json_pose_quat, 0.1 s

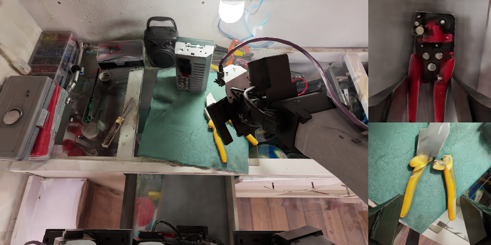R 298 -132 71, 45 30 -84, 55 -84 0, 86. L -16 -30 -156, -5 -56 -83, -100 2 5, 62. Camera 77 -7 568, 41 1 -91, 1 -100 0
{"right": {"position": [0.298, -0.132, 0.071], "rotation": [0.082, -0.920, -0.274, -0.267], "gripper": 0.086}, "left": {"position": [-0.016, -0.030, -0.156], "rotation": [0.226, 0.674, -0.678, 0.188], "gripper": 0.062}}

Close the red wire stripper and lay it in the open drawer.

{"right": {"rotation": [0.081, -0.920, -0.274, -0.267], "gripper": 0.087}, "left": {"position": [-0.004, -0.033, -0.151], "rotation": [0.220, 0.685, -0.657, 0.224], "gripper": 0.075}}
